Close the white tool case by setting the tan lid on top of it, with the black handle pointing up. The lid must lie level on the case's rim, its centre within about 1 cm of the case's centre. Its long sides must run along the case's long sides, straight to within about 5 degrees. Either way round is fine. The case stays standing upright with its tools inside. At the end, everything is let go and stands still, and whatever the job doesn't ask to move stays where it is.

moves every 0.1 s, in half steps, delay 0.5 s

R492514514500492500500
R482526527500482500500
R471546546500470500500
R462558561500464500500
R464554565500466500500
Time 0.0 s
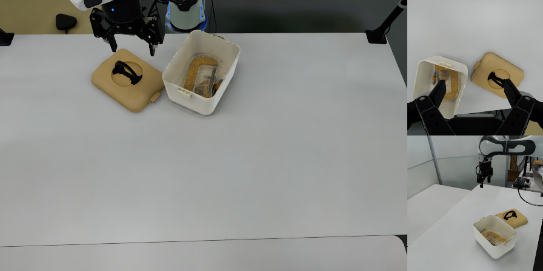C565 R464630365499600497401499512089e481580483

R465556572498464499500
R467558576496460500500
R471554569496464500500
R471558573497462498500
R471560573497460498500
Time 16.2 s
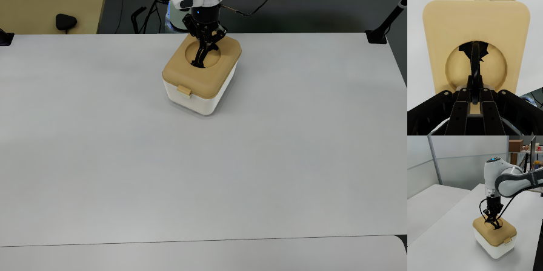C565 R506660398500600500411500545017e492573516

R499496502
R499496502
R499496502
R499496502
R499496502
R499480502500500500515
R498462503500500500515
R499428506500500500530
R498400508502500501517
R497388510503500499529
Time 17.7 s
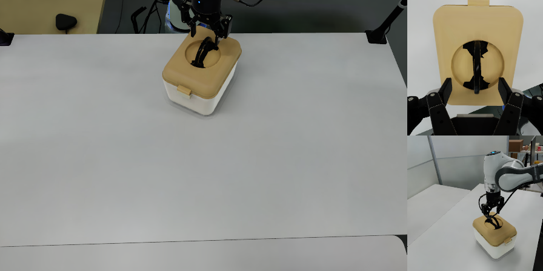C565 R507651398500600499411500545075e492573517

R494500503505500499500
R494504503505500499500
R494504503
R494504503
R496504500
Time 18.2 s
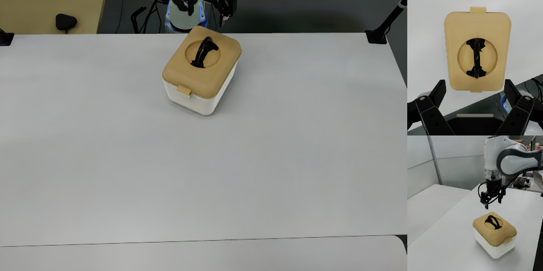C565 R507636398500600497411501545089e492573519

hold
hold
hold
hold
hold
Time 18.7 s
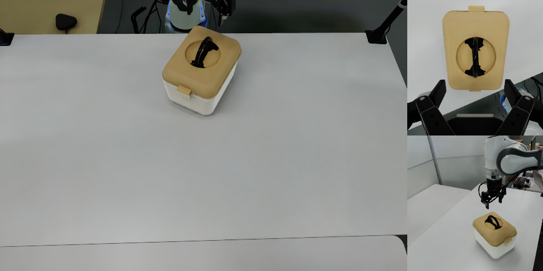C565 R506636399500600499411501545089e492573519

hold
hold
hold
hold
hold
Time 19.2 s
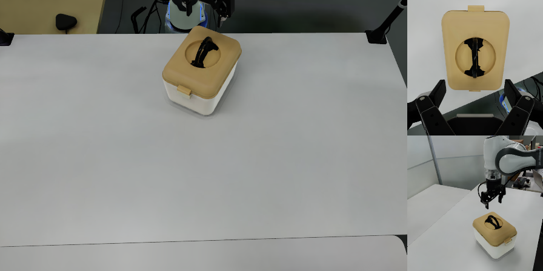C565 R506637398500600500411500545089e492573517

hold
hold
hold
hold
hold
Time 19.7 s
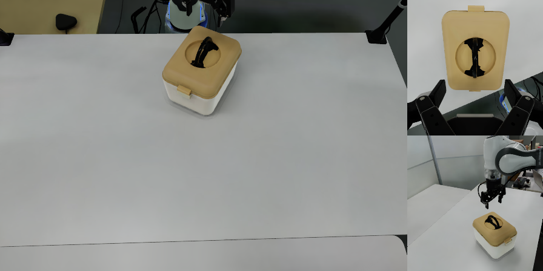C565 R506636398500600500411500545089e492573517

hold
hold
hold
hold
hold
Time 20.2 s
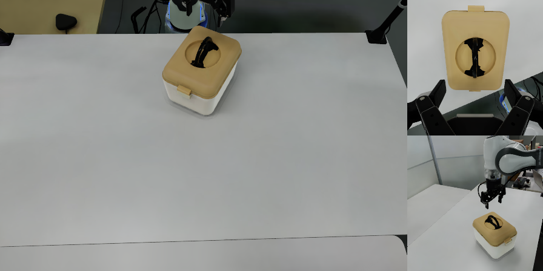C565 R506636398500600500411500545089e492573517

hold
hold
hold
hold
hold
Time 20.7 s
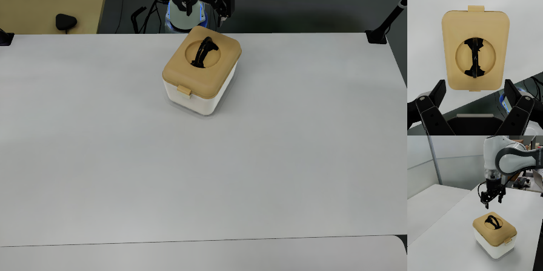C565 R506636398500600500411500545089e492573517

done
